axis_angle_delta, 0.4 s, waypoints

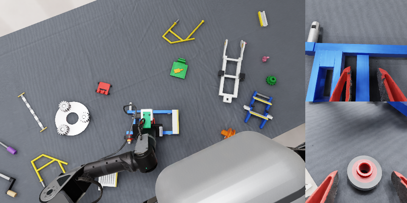R 120 -26 21, 61 61 -50, 71 -71 0, 65. L 347 23 31, 55 -31 -78, -44 -90 4, 27. Camera 217 68 923, 21 -10 -97, -44 -90 0

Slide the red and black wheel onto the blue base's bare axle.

right position: 0.4 0.4 -0.3; rotation: -0.37 0.55 -0.75 0.5; gripper: 6.4
left position: 0.3 0.0 -0.5; rotation: 0.97 0.08 0.22 0.3; gripper: 2.6
